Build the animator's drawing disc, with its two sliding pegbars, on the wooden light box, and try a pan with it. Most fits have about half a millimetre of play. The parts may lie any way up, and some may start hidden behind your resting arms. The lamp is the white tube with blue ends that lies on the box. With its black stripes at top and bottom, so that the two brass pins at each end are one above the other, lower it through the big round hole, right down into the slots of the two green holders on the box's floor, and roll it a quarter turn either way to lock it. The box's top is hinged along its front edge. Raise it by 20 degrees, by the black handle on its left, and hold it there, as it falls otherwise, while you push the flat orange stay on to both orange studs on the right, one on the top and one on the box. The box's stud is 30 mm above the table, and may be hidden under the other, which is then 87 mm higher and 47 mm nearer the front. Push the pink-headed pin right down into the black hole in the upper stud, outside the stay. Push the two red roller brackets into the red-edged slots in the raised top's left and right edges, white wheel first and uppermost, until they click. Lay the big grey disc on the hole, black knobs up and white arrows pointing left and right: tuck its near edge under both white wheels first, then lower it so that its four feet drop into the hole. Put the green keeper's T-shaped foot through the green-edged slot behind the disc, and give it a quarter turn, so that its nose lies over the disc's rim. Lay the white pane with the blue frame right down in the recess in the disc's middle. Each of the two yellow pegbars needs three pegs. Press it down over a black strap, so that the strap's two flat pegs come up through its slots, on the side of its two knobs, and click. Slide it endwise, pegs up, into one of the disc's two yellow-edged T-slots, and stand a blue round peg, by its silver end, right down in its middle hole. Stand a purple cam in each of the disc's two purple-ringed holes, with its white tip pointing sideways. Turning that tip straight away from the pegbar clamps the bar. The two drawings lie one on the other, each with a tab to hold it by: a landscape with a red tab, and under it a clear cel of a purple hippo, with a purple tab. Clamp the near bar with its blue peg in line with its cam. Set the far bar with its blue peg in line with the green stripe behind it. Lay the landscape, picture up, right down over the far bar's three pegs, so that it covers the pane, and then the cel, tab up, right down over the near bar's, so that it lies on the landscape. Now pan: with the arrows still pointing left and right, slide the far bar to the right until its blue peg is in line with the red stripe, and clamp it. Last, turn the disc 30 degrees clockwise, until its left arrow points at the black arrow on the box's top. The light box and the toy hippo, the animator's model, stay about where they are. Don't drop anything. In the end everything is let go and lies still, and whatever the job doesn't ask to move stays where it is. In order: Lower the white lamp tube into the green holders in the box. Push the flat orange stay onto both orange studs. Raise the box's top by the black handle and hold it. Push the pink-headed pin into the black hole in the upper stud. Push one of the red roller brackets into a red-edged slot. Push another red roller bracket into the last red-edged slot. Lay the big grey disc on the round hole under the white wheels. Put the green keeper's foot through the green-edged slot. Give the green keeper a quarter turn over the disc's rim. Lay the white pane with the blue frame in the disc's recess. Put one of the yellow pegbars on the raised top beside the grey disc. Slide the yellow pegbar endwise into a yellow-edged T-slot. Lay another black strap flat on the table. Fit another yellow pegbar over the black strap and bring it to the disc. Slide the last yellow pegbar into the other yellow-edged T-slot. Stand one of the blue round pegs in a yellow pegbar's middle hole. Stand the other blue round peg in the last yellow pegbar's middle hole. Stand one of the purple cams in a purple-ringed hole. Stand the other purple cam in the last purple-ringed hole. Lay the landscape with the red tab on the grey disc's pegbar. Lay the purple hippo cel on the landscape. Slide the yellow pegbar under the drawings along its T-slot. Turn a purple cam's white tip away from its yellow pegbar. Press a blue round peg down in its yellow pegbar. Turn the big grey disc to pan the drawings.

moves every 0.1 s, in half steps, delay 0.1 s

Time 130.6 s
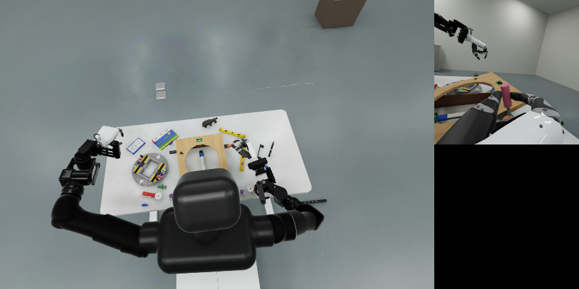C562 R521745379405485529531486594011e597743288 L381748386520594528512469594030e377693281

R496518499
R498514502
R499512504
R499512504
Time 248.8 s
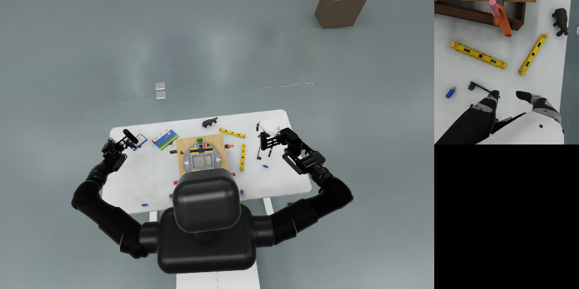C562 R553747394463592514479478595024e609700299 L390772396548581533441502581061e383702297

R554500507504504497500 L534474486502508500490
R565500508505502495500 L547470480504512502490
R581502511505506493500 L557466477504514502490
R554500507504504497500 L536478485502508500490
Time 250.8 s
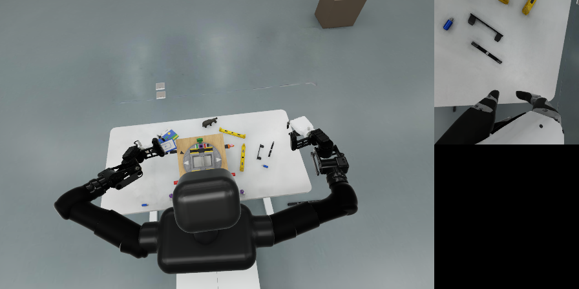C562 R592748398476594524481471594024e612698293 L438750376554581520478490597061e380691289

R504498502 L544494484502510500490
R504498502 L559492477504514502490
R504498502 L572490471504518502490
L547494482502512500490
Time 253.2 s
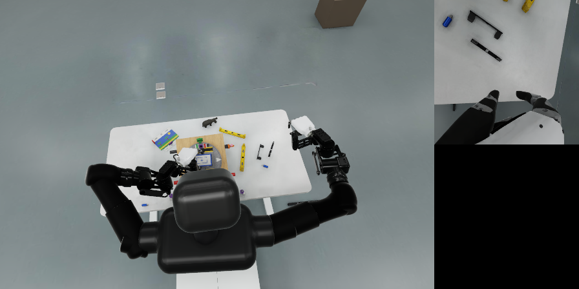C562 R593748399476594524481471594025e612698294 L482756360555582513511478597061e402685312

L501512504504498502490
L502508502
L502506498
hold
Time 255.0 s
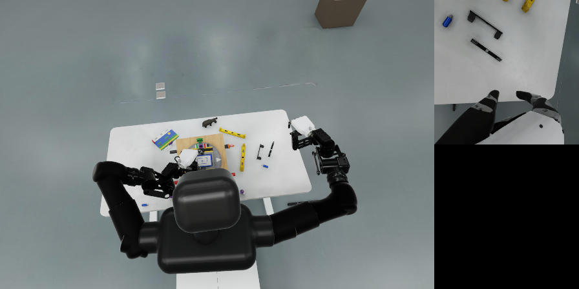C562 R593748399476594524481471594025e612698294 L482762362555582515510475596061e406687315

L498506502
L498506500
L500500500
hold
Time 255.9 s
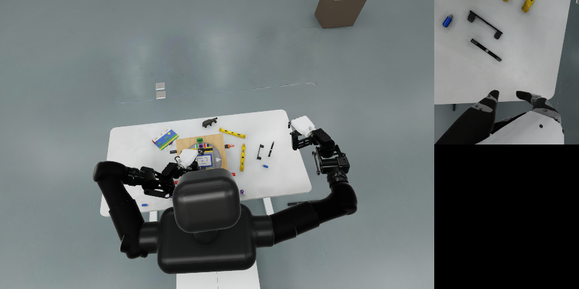C562 R593748399476594524481471594025e612698294 L482762362555582515509476597061e406688315

L500500500500500500516
L500500500500500500505
hold
hold
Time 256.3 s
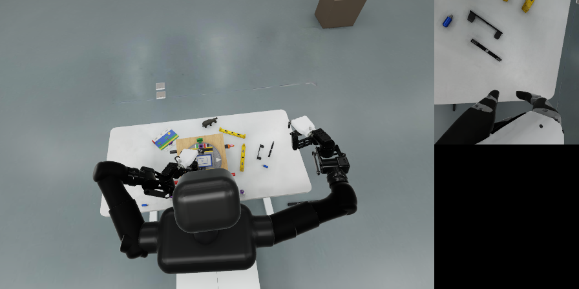C562 R593748399476594524481471594025e612698293 L482762362555582515509476597075e406688315

R478512485500502502500 L498494498498502500500e483504492
R453524470498504504500 L495486495496504499500e474500485
R463522471496504503500 L494486497
R465522471495504505500 L496488498498502498500
R456524468495506505500 L499486494496504498500
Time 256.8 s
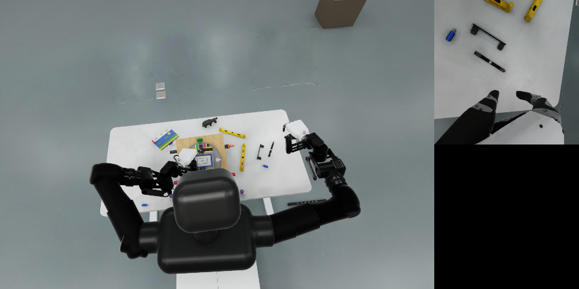C562 R586751395474594524484471594025e613697291 L482760361555582513511478597076e403687313

R445532461493506505500 L497484496496504499500
R467520474496504503500 L498488498
R467520474495502505500 L492490501
R456524468495506505500 L484490500498504500500
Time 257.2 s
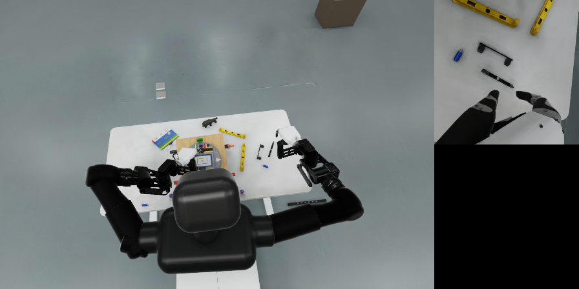C562 R577755389471593522488474596025e613696289 L481758361556583510513480597076e401686311

R443532460493506507500 L478486501
R465520473495502505500 L483488504
R463522475495502505500 L486490502500500502460
R452526470495506505500 L484490500498502502460e492482485
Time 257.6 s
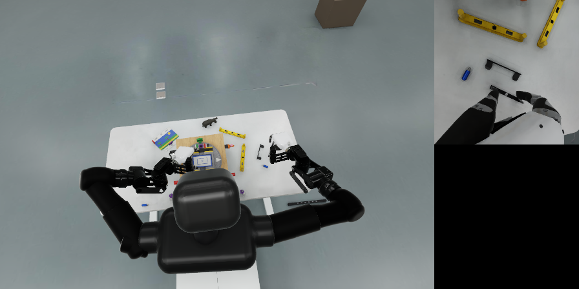C562 R568760384469593521492476597025e613697289 L478756361555583508515481597067e397684308

R437532460493504507500 L480486501498502500476
R459520473495502505500 L486490502500502500495
R461522475495502505500 L464494512503498504500
R452526470495506505500 L443496517503498506500
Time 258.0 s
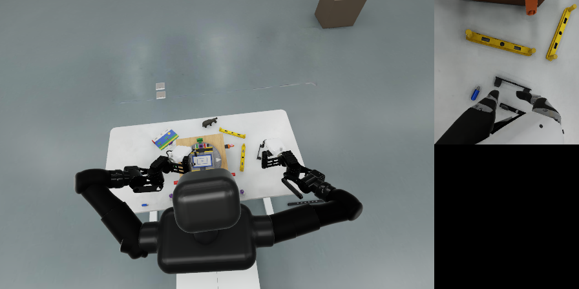C562 R559764378466592519496478598025e613699290 L474755361554584506517482597033e395682305

R437532460493504507500 L431492521505496507500
R457520472495502505500 L456492516503496504500
R459520475495502505500 L456494514503496504500
R452526470495504507500 L444494515505498505500
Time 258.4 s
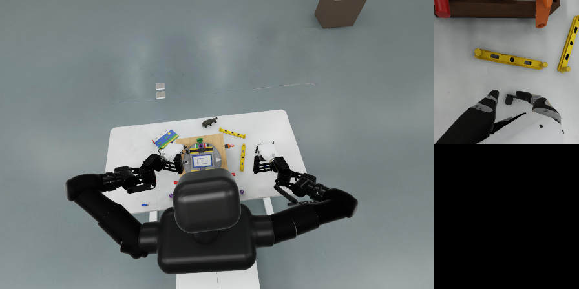C562 R550769373463591518501481598025e612704293 L464754364550586509516481597033e390681299

R437532460493504509500 L429494521505496507500
R457520472495502505500e493538509 L454494514
R470510482e496530499 L454492514504496502500
R482518482496502501500 L441494517503498506500
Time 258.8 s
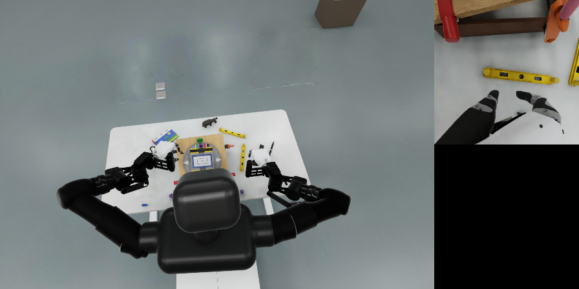C562 R541772368460590517504483598025e611710295 L453753367547588511516479597033e386681293

R482518482494504503500 L429494521505494507500
R484518482495500505500 L429492521505496507500
R488516482496504499500 L456496510
R486512486496506498500e437696393 L456494514503496504500
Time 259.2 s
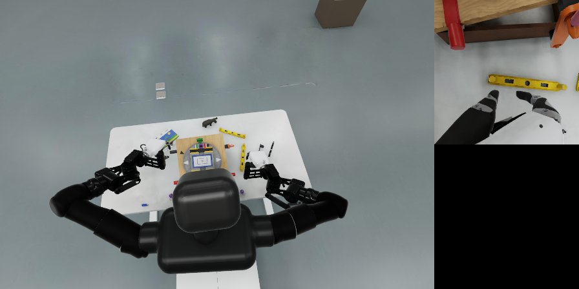C562 R538773367457589517504483599025e609718292 L441753370543589514515478596033e383681288

R481526473492506499500e423700391 L446496515503498506500
R488552454483512504500e418664401 L429494519505496507500e482516471
R482558451481510508500e432600431 L427492519505496507500e482518471
R472530470491504509500 L427496517503494506500
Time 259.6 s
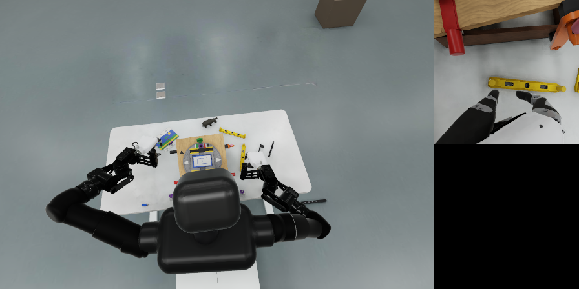C562 R536775365460590517506484599025e600743280 L430751373538591517515476596033e381682284

R482516486496502503500 L429496519505496507500
R493518493496504498500e460536483 L429496519505496507500
R496520498494504497500e456538482 L427498517503496506500
R491520493494504501500 L429498517503496508500
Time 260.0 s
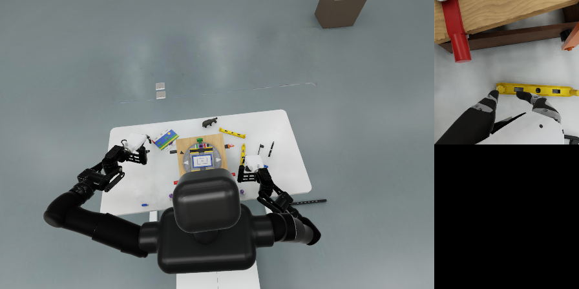C562 R534778363460590515509487599025e593750275 L416750377533592521514473595033e379684281

R495514495 L427498517503496508500
R499512496496502498500 L429498515503496506500
R500510498e465524487 L427498517505496507500
R500508500e462526483 L429498517505496509500
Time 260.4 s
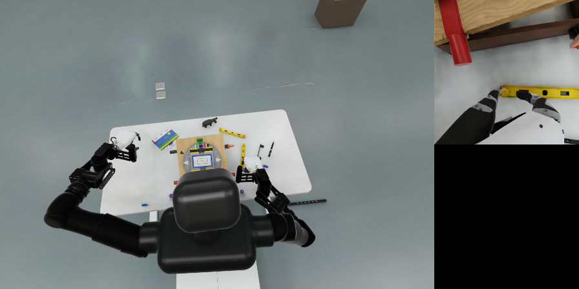C562 R533781363462591514510489599025e588754274 L401749381528593524513471595033e379685280

R493512493496502501500 L438498514503496508500e496514501
R497508496 L463498509e496514501
R498504498 L465502506502498502500
Re475512489 L465502506
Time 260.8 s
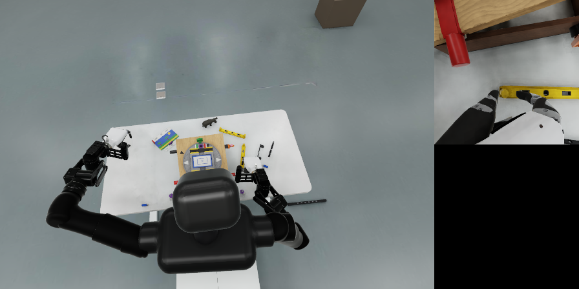C562 R533782362462591514511490599025e583757272 L391749384523593527512470595033e378686281

Re474514486 L469500508501500504500
R495506495 L477500507
L481500506502500502500
R504500501 L485500504
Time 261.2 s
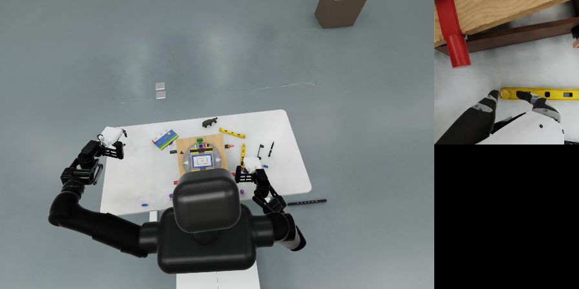C562 R532783362461591513511490599025e580758271 L385748385521594528512469594033e379687282

L490502503500500502500
R500502500 L490502503
L490502503500500502500
L488502500
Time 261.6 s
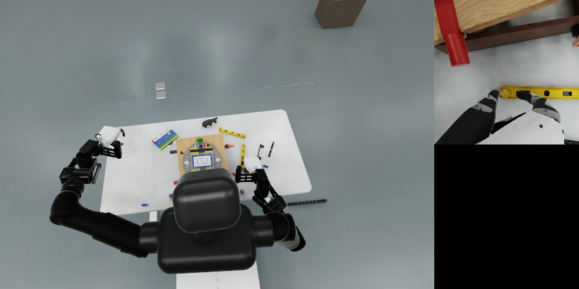C562 R533782362462591514511490599025e580759270 L382748386520594528512469594033e379687283

L492502501
L496502501
hold
hold
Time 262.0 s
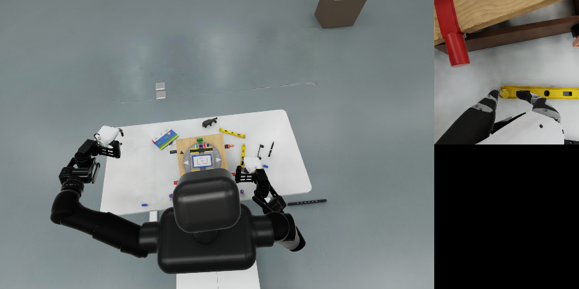C562 R533783362462591513511490599025e580759270 L381748386520594528512469594033e379687283

hold
R500504500
R500510498
R500512498
R502510500
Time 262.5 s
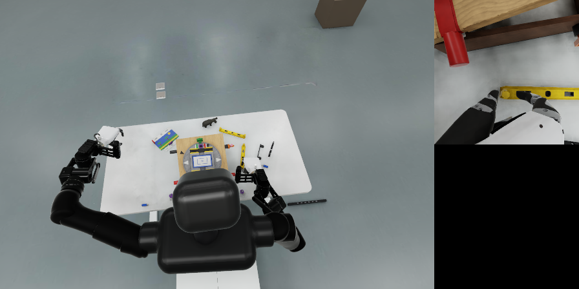C562 R533784362462591513511490599025e580759270 L381749386520594528513469594033e379687283

R502508500
R500510500
R500512498
R500508498
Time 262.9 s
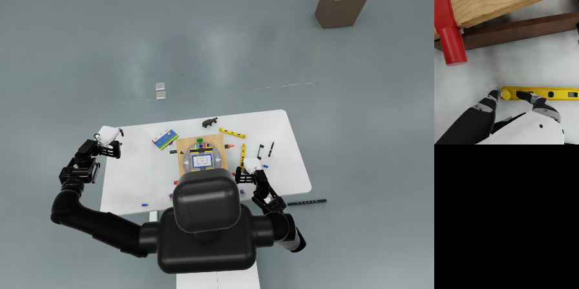C562 R533786362462591513511490599025e580759269 L381749386520594528513469594033e379687283

R502504500
hold
hold
hold
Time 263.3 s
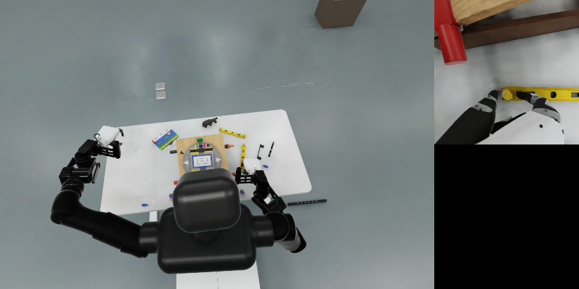C562 R533787362462592513511490599025e580758269 L381749386520594528513469594033e379687283

R500498500500500500473
R500500500500500500473
R500500500500500500492
R500498500500500500492
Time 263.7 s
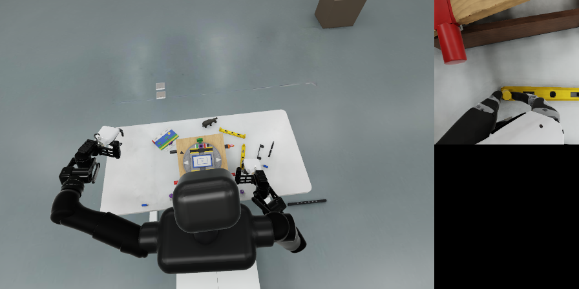C562 R533787362462592513511490599011e581758269 L381749386520594528513469594033e379687283

R500498500500500500492
R498484500499496504492
R500470502499492508492
R500462502501490508492
R500462500501490508492
R500478500501494506492
